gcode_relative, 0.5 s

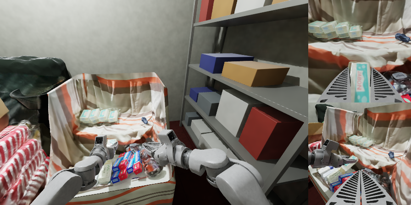R 478 72 103, 62 66 -42, 73 -69 0, 0. L 606 295 -16, 87 8 -48, 9 -100 0, 59. Base. Camera 37 27 566, 89 0 -46, 0 -100 0

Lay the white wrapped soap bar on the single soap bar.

T2 G91 G1 X66.5 Y12.8 Z87.5 A-2.3 B6.1 C2.3 S53.0
